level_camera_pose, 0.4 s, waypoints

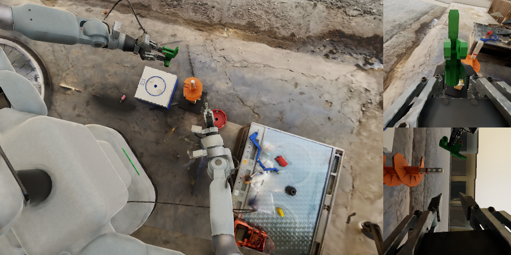R 54 870 213, -17 8 98, -6 -100 7, 34. L -105 884 408, 91 40 -13, -9 -13 -99, 26. Camera 1253, 0 99 11, 100 0 0
R514717303483508598494400507034 L474721352591540487491487401026

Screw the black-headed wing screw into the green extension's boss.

R513717303483508598494400507034 L492709333596512474475495403000
